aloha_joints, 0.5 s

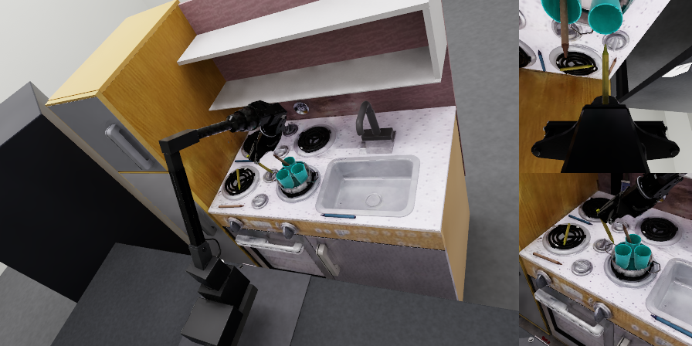R joints -9 26 5 42 85 48, 332 54 156, -21 69 -69, -95 -30 0, 7. Camera -199 -510 749, 52 57 -64, 36 -82 -44
[-0.164, 0.462, 0.086, 0.741, 1.484, 0.840, 0.12]

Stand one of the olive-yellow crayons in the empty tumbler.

[-0.238, 0.513, 0.062, 0.764, 1.516, 0.800, 0.00]
